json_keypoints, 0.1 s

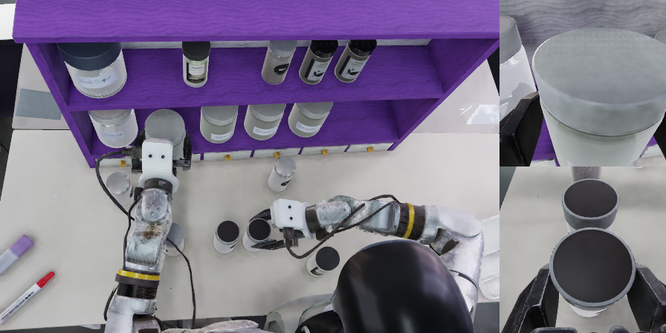R 206 58 71, 2 81 -59, 100 -2 -1, 43. L 389 217 142, 97 -13 -18, -13 -99 2, 70. Camera 13 201 859, 38 -17 -91, -12 -98 13
{"right": {"points": [204.6, -39.1, 142.3, 174.7, 58.5, 71.7, 238.2, 57.0, 71.3]}, "left": {"points": [272.4, 232.5, 163.7, 383.4, 171.9, 142.5, 395.2, 261.5, 140.8]}}

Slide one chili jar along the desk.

{"right": {"points": [206.4, -44.1, 144.2, 206.5, 54.0, 74.3, 226.4, 51.9, 74.2]}, "left": {"points": [301.0, 218.6, 156.9, 416.9, 185.9, 135.0, 420.4, 234.3, 134.9]}}
